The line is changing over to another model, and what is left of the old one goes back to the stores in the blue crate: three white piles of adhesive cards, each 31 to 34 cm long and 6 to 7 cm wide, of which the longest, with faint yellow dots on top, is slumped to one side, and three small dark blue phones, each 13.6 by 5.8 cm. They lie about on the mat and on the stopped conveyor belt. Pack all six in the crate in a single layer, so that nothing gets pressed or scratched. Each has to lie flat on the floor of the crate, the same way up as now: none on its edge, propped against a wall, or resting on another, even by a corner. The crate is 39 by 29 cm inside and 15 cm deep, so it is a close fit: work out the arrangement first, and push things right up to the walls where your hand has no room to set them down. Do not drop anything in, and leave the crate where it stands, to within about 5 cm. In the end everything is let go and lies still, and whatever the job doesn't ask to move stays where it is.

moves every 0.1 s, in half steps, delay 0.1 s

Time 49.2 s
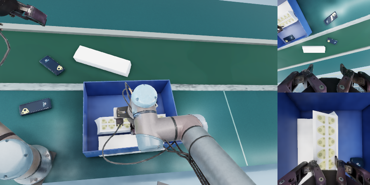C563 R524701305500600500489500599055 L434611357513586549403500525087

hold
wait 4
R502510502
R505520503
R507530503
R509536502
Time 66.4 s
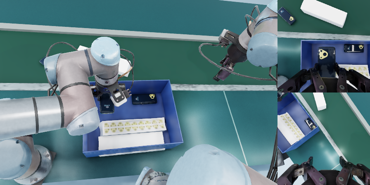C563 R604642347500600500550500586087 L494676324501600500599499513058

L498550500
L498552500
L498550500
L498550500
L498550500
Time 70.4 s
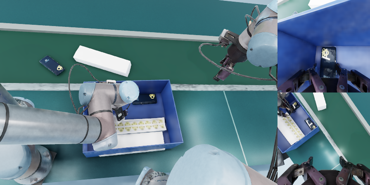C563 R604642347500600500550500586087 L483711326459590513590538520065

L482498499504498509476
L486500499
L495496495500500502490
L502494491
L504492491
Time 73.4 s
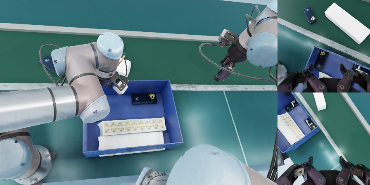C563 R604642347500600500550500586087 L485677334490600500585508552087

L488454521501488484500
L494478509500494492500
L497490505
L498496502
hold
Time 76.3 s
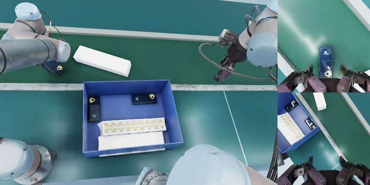C563 R604642347500600500550500586087 L417708385500600501559499581087

hold
hold
hold
hold
L502510500500500500488
L502522500500502500488
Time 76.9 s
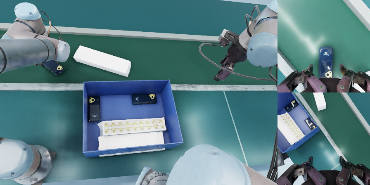C563 R604642347500600500550500586087 L416709385500600501559499581087

L502532500500502500488
L502540498
L502542498
L502542498
L502534498
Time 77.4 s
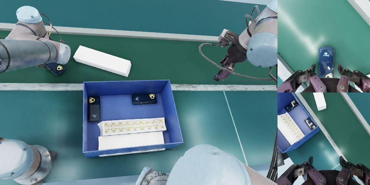C563 R604642347500600500550500586087 L416714385500600501559499581075

L502528498
L502522498
L502518498
L502516498
L502510498498500500460
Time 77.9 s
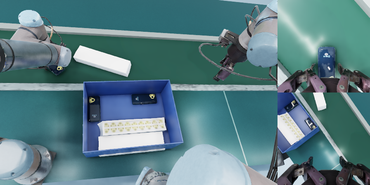C563 R604642347500600500550500586087 L416717385500600501559499581075

L502506498498500500460
L502500498500500500460
L502496500
L502488500500500500460
L502482500500500500460
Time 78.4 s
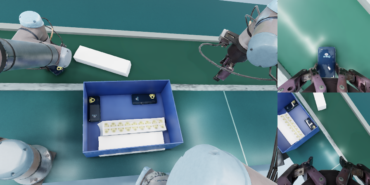C563 R604642347500600500550500586087 L416718385500600500559500581058

L502472500500500500460
L502462502500500500460
L502456500
L502452500
L502462500
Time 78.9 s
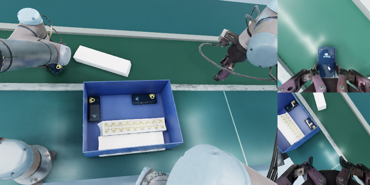C563 R604642347500600500550500586087 L416714385500600500559500581058

L502474500
L502484502
L502490502
L502494502
L502496500
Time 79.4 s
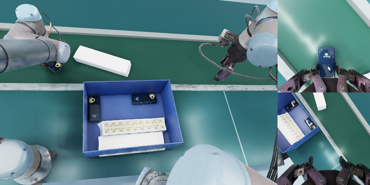C563 R604642347500600500550500586087 L416710385500600500559500581058

hold
hold
hold
L508496499500504500490
L532482498500516500490
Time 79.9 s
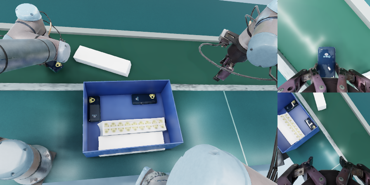C563 R604642347500600500550500586087 L417710385500600500559500581058

L568460493500536500490
L612432487500560500490
L656404475500584500490
L693378456500606500490
L721356430500624500490
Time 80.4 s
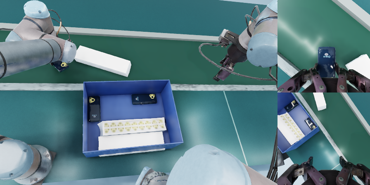C563 R604642347500600500550500586087 L429703384500600500575500566058

L676384439500600500490
L683372415500610500490
L686362388500622500490
L647388403500598500490
L652374376500612500490
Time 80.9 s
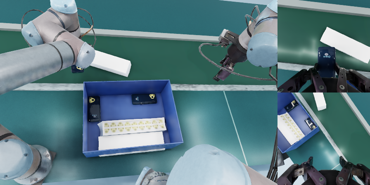C563 R604642347500600500550500586087 L460681371500600500600500507058

L645366353500622500490
L642354325500636500490
L609384355500610500490
L593384346500612500490
L573390346500608500490
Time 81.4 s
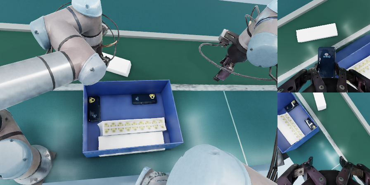C563 R604642347500600500550500586087 L479664352500600500588500453058

L560392342500610500490
L543400349500604500490
L529416371500590500490
L516438403500568500490
L509460437500544500490
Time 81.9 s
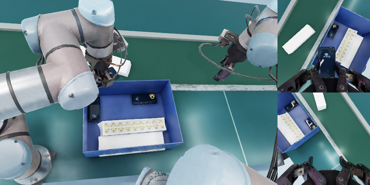C563 R604642347500600500550500586087 L488648330500600500552500415058

L504476465500526500490
L503488481500514500490
L500494492500506500490
L501498496
hold
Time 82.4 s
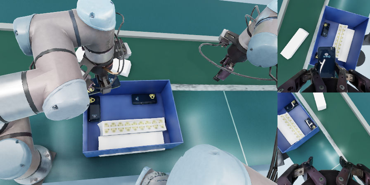C563 R604642347500600500550500586087 L488645323500600500539500408058

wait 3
L507510503
L524536508500504500490
L550578515500510500490
L573628519500516500490
L589674520500522500490
L593714517500526500490
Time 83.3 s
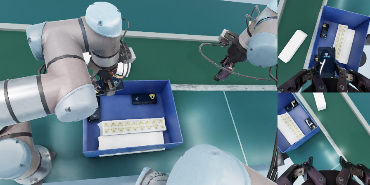C563 R604642347500600500550500586087 L494652325500600500535500406058

L585740510500528500490
L560690505500522500490
L545694500500522500490
L527688493500522500490
L516686489500522500490
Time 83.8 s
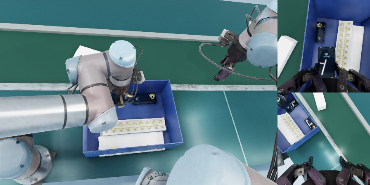C563 R604642347500600500550500586087 L506685326500600500522500402058

L506668487500520500490
L499632486500516500490
L496588491500510500490
L495552493500506500490
L495528497
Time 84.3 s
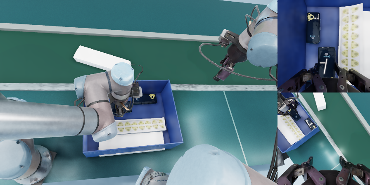C563 R604642347500600500550500586087 L507704325501600500514500401058

L498514498
L498508498
L498506498
L498504498
hold
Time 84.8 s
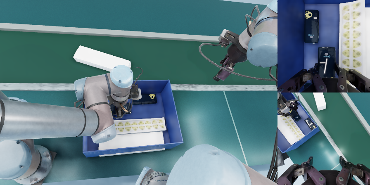C563 R604642347500600500550500586087 L507707325501600500513500401058

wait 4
L501504506
L500512510
L499518514
L497522519
L498524521
